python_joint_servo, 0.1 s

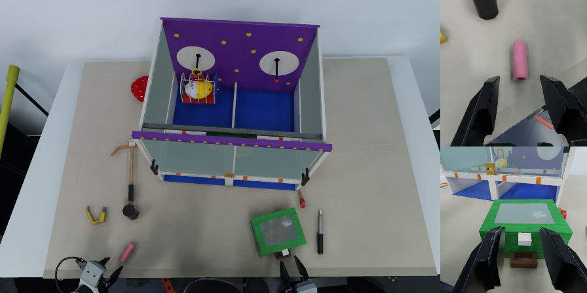R joints 59 2 -22 -41 26 -13 54, 118 -190 98, 96 24 -14, 24 -97 0, 39. L joints 64 48 46 -11 -42 -3 -52, 125 319 47, 66 -39 -64, -50 -86 1, 44. Camera 75 -10 1044, 39 1 -92, -2 -100 -1
right.servo_j([1.022, 0.031, -0.379, -0.714, 0.446, -0.222, 0.936])
right.gripper.move(0.039)
left.servo_j([1.119, 0.833, 0.807, -0.186, -0.739, -0.048, -0.904])
left.gripper.move(0.044)

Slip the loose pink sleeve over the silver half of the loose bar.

right.servo_j([1.020, 0.070, -0.403, -0.737, 0.433, -0.187, 0.966])
right.gripper.move(0.040)
